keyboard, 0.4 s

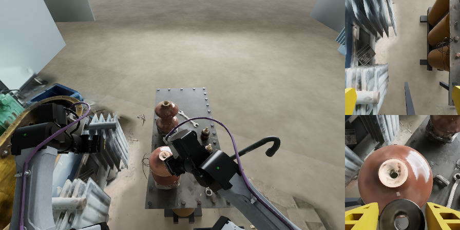R -5 549 287, -39 76 52, 80 0 60, 42. L -336 525 331, -1 89 46, 100 -1 4, 93. Camera 829, -2 74 67, 100 2 0

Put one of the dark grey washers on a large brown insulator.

R> a24 f8 w20 x4
